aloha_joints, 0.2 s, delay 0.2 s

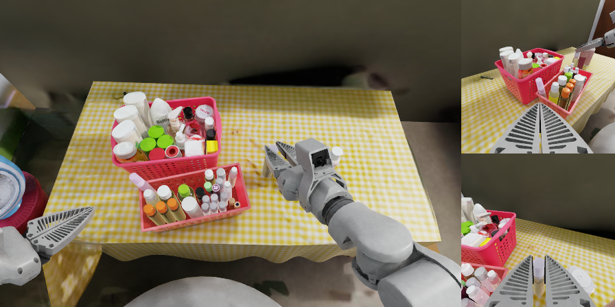R joints -63 -36 1 -122 37 -46 -2, 589 -232 146, 81 24 -53, 28 -96 -1, 22. L joints 79 32 -16 -130 -14 38 -43, 460 183 162, 62 -58 -53, -68 -73 0, 0. Base. Camera 273 -111 716, 48 -3 -88, -8 -100 -1
[1.377, 0.560, -0.284, -2.265, -0.252, 0.665, -0.759, 0.00, -1.095, -0.621, 0.012, -2.121, 0.651, -0.795, -0.034, 0.19, 0.000, 0.000, 0.000]

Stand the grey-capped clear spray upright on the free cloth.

[1.377, 0.560, -0.284, -2.265, -0.252, 0.665, -0.759, 0.00, -1.096, -0.621, 0.011, -2.121, 0.649, -0.794, -0.034, 0.41, 0.000, 0.000, 0.000]
